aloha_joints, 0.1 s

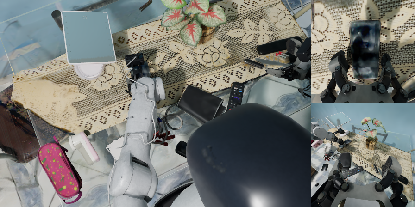R joints -110 -62 146 -119 -17 -43 54, 354 -436 280, 88 39 -26, 40 -92 -2, 120. L joints 28 -108 -39 -27 52 21 -44, 584 -63 13, 50 -14 -85, -26 -97 0, 96. Camera 116 134 1200, 29 -16 -94, -49 -87 0
[0.486, -1.890, -0.688, -0.464, 0.914, 0.373, -0.774, 0.80, -1.923, -1.080, 2.551, -2.083, -0.298, -0.757, 0.947, 1.00]

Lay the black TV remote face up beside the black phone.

[0.528, -1.776, -0.651, -0.783, 0.950, 0.480, -0.963, 0.81, -1.900, -1.240, 2.444, -2.202, -0.513, -0.522, 0.932, 0.80]
